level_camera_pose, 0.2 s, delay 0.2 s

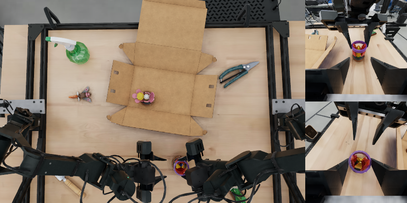R 83 774 -154, -70 71 -9, -23 -9 97, 52. L 16 766 -155, 87 50 -1, 0 -1 -100, 51. Camera 847, -2 100 9, 100 2 0
R521693212430571491477491597052 L504691211587550499500499400051

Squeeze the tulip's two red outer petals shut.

R521698211428570500491491599012 L504692212587550499500499400050
